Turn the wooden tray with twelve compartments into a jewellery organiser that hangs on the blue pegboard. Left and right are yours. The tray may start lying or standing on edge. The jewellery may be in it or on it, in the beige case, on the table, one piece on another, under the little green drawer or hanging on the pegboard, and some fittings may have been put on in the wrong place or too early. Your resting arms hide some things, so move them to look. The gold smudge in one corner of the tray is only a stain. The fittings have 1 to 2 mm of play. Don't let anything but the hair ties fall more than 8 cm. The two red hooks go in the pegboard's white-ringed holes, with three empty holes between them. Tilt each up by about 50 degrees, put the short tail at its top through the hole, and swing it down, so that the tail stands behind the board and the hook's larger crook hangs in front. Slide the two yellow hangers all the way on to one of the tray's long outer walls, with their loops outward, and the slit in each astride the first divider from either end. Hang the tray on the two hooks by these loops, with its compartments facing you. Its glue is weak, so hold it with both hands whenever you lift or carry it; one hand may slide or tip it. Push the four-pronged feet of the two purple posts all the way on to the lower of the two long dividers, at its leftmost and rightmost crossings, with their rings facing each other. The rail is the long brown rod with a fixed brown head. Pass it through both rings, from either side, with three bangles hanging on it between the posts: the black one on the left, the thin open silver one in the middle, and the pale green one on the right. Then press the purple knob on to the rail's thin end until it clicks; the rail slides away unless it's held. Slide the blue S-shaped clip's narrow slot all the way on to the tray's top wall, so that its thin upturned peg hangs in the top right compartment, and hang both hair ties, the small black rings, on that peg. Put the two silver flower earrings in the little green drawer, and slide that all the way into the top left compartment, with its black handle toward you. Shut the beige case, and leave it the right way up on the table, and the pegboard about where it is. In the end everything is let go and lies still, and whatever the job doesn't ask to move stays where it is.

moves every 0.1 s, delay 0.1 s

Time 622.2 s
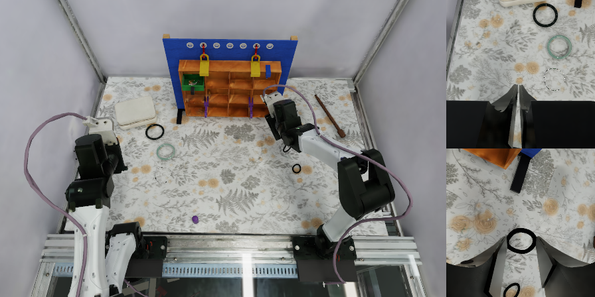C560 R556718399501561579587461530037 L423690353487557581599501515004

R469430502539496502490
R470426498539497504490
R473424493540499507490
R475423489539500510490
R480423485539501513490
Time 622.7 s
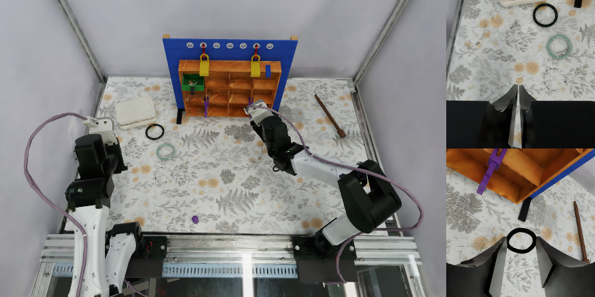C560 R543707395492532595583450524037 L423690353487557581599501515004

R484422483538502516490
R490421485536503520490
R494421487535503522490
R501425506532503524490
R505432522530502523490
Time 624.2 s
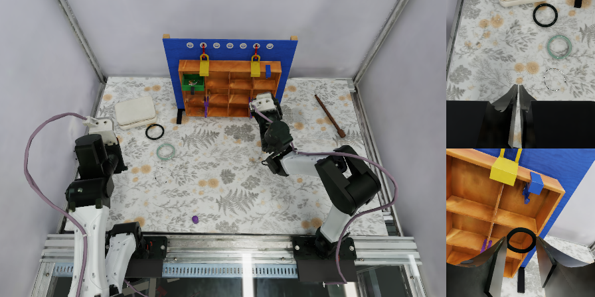C560 R539685409493481598594467500037 L423690353487557581599501515004

R499476513506498506490
R499476512506498506490
R500476512506498506490
R500478513506498505490
R500478510505498505490
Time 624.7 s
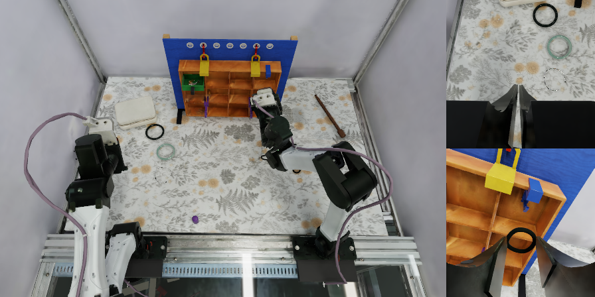C560 R540684413493480598595468500037 L423690353487557581599501515004

R499478507505498505490
R499477504506498505490
R499477503505498504490
R499477503505498504490
R499477503505498504490
R500477503505498504490
R500477503505498504490
R500477503505498504490
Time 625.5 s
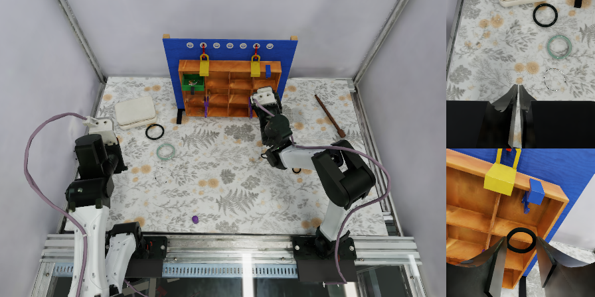C560 R539685414493480598595469501037 L423690353487557581599501515004

R500477503505499504490
R500477503505499505490
R501477503505499505490
R501477503505499504490
R501477503505499504490
R500477503505499504490
R500477503505499504490
R501477503505499504490
R501477503505499504490
R501477503505499504490
R500477503505499504490
R500477503505499504490
R500479502505499504490
R501482501504499504490
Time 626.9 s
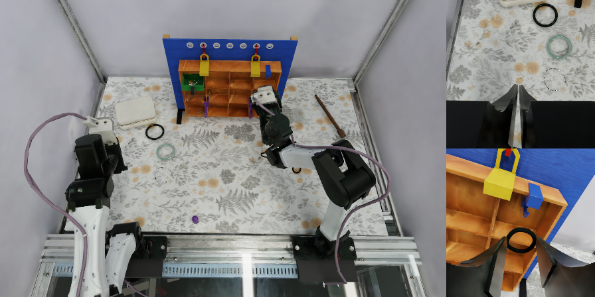C560 R539683414493479597595469500037 L423690353487557581599501515004

R501483501504499504490
R501483501504499504490
R501483503505500504490
R501484504506500505490
R501484504506501505490
R501484503505500505490
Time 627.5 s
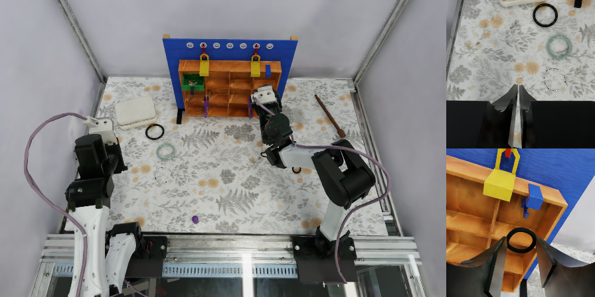C560 R539684414493478597595470500037 L423690353487557581599501515004

R502482502505500505490
R502480501506500505490
R502480501506500505490
R502480501506501505490
R502480501505501504490
R502481501505500504490
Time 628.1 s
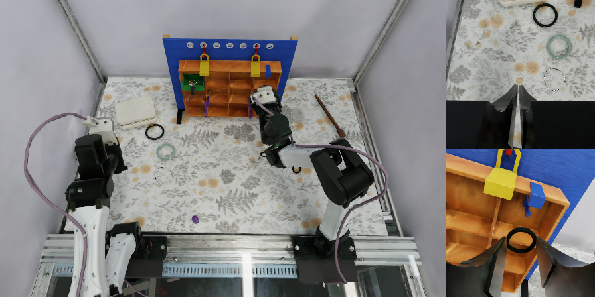C560 R539684415493478597596470500037 L423690353487557581599501515004

R502481501505500504490
R502482501505501504490
R502482501505500504490
R502482501505500504490
R502482501505501504490
R502482501505501504490
R502482501505500504490
R502482501505500504490
R502482501505501504490
R502482501505501504490
R502482501505500504490
R502482501505500504490
R502482501505500504490
R502482501505500504490
R502482501505501504490
R502482501505500504490
R502485500504500503490
R502490500503500503490
R501491500502500502490
R501490502502500502490
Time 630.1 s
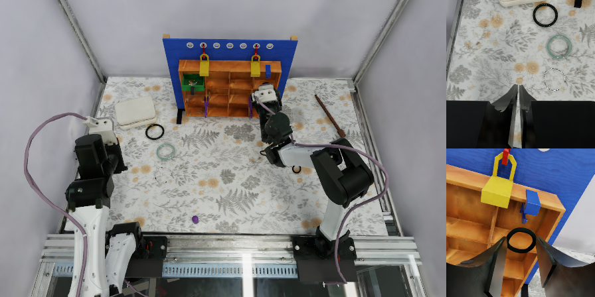C560 R539681415494475597596472499037 L423690353487557581599501515004

R502489505502500502490
R502489506502500502490
R501493505
R499497503
R498500501
R498500501
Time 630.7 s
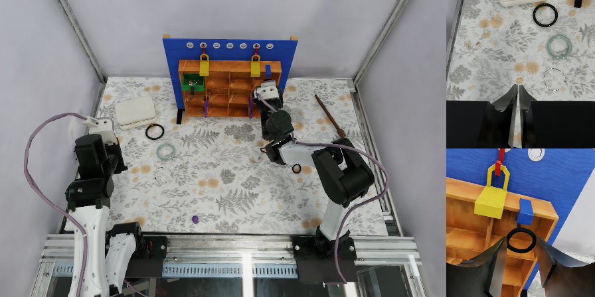C560 R540679416495473596597474498037 L423690353487557581599501515004

R498500501
R497500501
R498500501
R498500501
R498500501
R498500501
R498500501
R498500501
R498500501
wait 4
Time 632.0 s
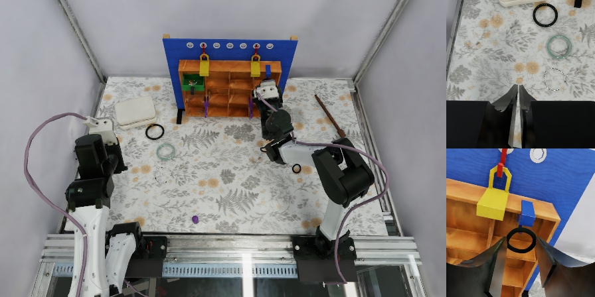C560 R540678417494473596597474499037 L423690353487557581599501515004

hold
R500500503
R500500506
R500500509
R501502508
R501503508
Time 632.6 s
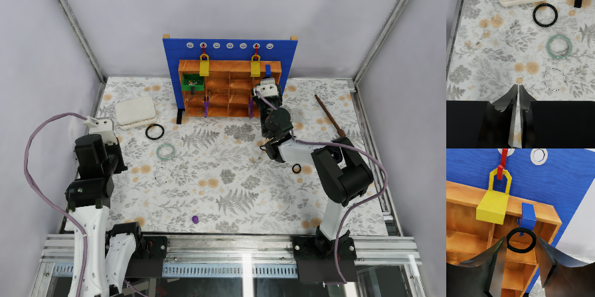C560 R539678419494473596597474499037 L423690353487557581599501515004

R501502508
R500501509
R500501507
R500502507
R500503508
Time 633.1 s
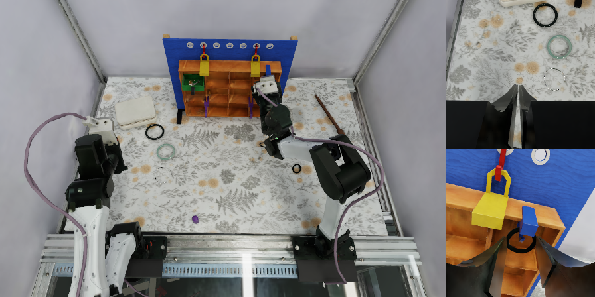C560 R539678421494473596597474499037 L423690353487557581599501515004

R501503509
R501503510
R501503509
R500502509
R500502510
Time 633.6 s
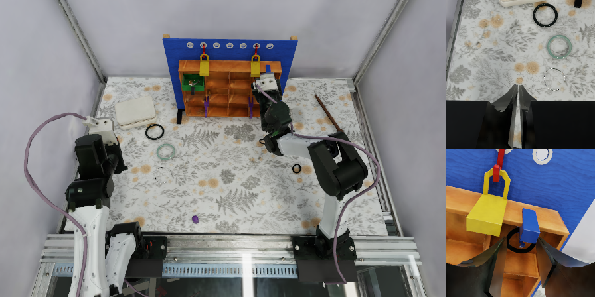C560 R540679425494473596597474499037 L423690353487557581599501515004

R500503510
R500503507
R501503503
hold
hold
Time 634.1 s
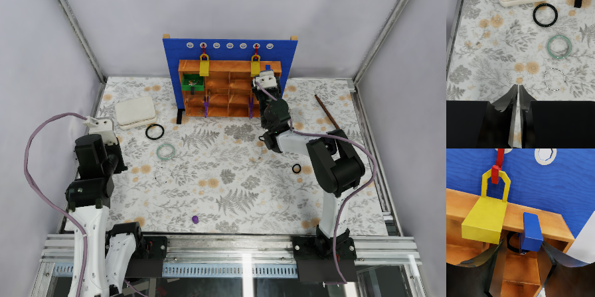C560 R540679427494474596597474499037 L423690353487557581599501515004

hold
R500501500500500500514
R500501500500500500508
R500501500500500500507
hold
hold
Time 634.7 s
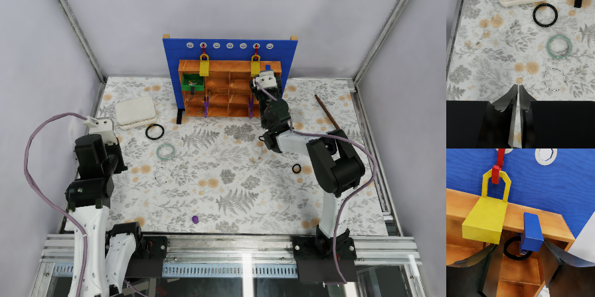C560 R539679427494474596597474499045 L423690353487557581599501515004

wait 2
R501504491
R502507482
R503510468499500499529
R505508456498501499529
R503493456501501501521
R508490467496501499500
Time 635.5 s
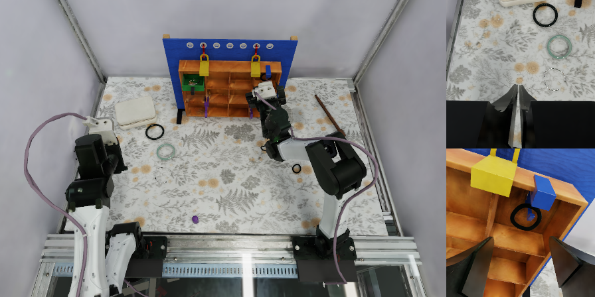C560 R540688419491481598596471503073 L423690353487557581599501515004

R512500481490501496500
R516517490482501493500
R516532493476500491500
R520543494472500490500
R520546493471499491500
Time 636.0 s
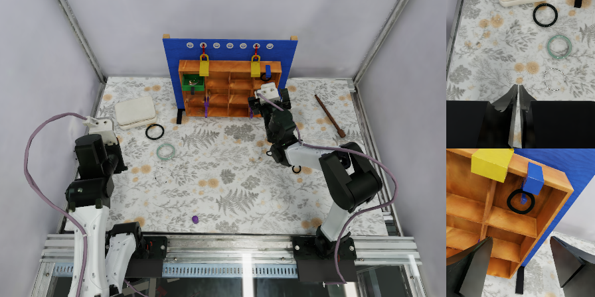C560 R544692415491498600594466508073 L423690353487557581599501515004

R519541489471498493500
R519535486472498495500
R519528482473499497500
R520526478474499498500
R521525474473500499500
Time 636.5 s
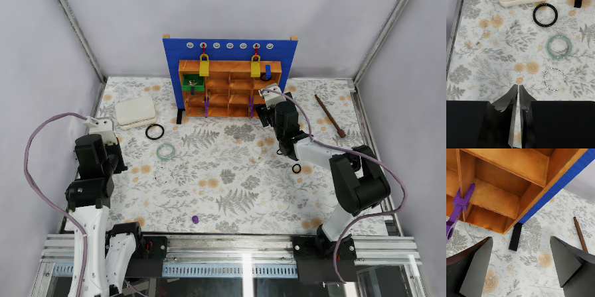C560 R552709412492535593591464522073 L423690353487557581599501515004

R522525470473500499500
R522523466472501500500
R521520462473502501500
R521517458473503502500
R521515454473503502500
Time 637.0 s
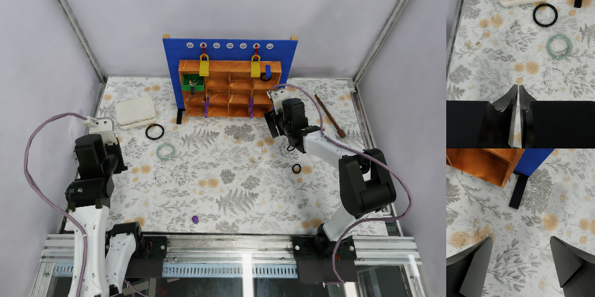C560 R561721402494565576591473531073 L423690353487557581599501515004

R520512451473504503500
R519510449473505503500
R513504461481503502500
R512503459481504502500
R512502457481504503500
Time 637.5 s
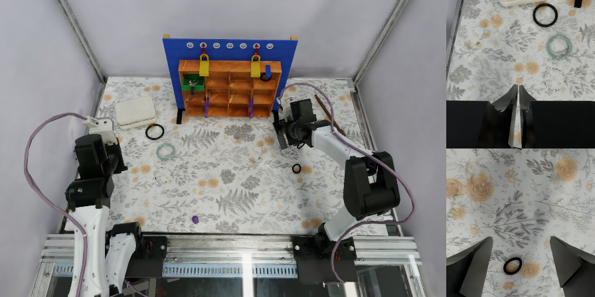C560 R568727387495584554593485532073 L423690353487557581599501515004

R510498464484504503500
R509497465485504503500
R507497467487503502500
R506497468487503502500
R506497471489503502500
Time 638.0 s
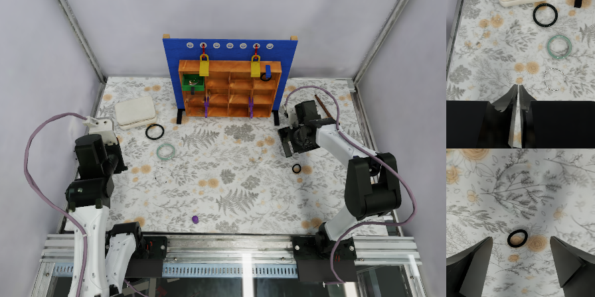C560 R571730376495593536595494529073 L423690353487557581599501515004

R505498476491503502500
R503498481494502501500
R503499485495501501500
R502501486495501501500
R503503485495501501500
